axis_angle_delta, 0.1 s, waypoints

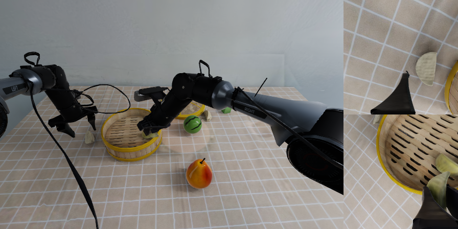R 383 91 113, 18 48 -86, 67 -70 -26, 23. L 431 335 65, 7 -6 -100, 40 -91 8, 65. Camera 12 33 502, 75 -2 -66, -2 -100 2

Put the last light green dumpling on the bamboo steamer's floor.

right position: 0.9 3.5 0.1; rotation: -0.80 -0.31 0.51 1.2; gripper: 0.0
left position: 0.0 0.0 0.0; rotation: -0.19 0.07 -0.98 0.1; gripper: 6.6
